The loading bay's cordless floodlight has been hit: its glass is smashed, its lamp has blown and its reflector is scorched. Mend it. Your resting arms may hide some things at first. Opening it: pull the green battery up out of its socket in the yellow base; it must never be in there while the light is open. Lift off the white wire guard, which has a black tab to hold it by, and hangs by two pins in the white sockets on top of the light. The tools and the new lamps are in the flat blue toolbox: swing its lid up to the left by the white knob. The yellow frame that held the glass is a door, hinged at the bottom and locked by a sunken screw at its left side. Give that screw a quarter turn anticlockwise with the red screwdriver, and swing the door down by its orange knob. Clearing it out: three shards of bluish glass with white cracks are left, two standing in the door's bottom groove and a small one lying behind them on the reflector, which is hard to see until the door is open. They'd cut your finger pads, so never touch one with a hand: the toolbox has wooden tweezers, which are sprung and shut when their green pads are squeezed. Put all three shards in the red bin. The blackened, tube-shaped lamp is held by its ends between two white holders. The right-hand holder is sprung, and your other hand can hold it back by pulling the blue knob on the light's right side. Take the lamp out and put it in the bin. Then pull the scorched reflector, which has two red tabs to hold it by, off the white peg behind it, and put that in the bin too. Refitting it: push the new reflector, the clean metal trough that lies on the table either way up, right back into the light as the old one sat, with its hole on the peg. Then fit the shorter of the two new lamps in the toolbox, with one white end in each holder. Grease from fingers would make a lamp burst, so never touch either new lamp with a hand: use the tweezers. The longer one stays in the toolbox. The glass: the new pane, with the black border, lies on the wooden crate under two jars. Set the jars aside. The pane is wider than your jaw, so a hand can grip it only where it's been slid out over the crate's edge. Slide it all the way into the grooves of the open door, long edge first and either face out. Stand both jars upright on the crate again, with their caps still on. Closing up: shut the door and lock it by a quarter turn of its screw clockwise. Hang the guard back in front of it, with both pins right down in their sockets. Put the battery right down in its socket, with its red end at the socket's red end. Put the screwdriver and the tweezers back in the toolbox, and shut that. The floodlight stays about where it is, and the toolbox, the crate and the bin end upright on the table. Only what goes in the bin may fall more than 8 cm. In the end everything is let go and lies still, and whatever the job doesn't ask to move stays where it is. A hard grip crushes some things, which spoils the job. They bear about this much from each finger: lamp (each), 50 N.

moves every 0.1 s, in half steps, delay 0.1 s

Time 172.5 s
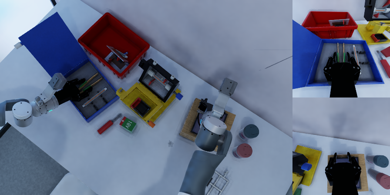C573 R558737315523580555592500461044e515674203 L440753339569544557565496424043e327681281

R481506479494482502500
R483506477494482500500
R483506477494482500500
R483506477494484502500
R483506477494484502500
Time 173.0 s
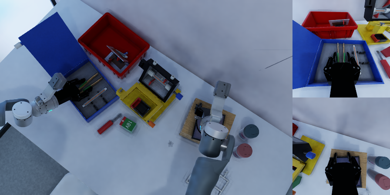C573 R553737311513583555597500476044e519672198 L440752339569544557565496424043e327681281

R483506477494482500500
R483506477494482500500
R483506477494484500500
R483506475496484500500
R483506475498482500500
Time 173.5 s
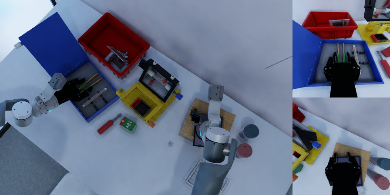C573 R548737307504584554600500492044e521670195 L440752339569544557565496424043e327681281

R491504482498490500500
R500502490
R500496500
R502490504
R492464502500494494500
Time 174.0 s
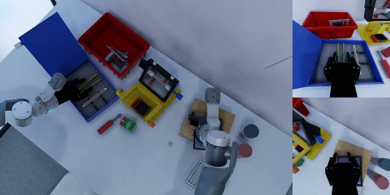C573 R547736305501585553600500497044e523668191 L440752339569544557565496424043e327681281

R482442495500490488500
R468440489503482482500
R457452486505476476500
R453464482505476472500
R453468482505478470500
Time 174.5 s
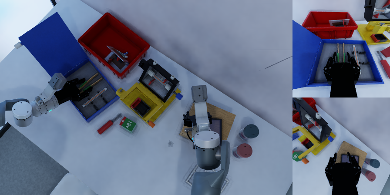C573 R539724303508583556598482512044e526663185 L440752339569544557565496424043e327681281

R457476480507480468500
R459482478507482468500
R463490473509486468500
R467492473509488466500
R471506469507492466500e507500474
